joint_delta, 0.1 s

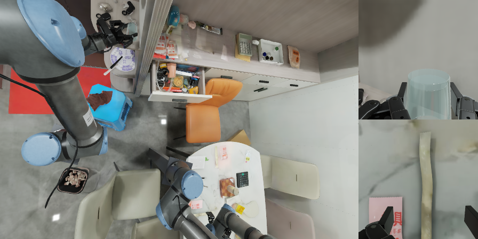R joints -203 -131 -127 -7 95 -41, -293 -704 76, 4 -11 -99, -96 -29 0, 87. L joints -64 -123 -114 -124 -26 179, 668 218 322, 79 -62 0, -62 -79 0, 54. Camera 143 60 1086, 19 -30 -94, 29 -89 34

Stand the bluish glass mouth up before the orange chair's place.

R500500500500500500501 L502506499495502500479
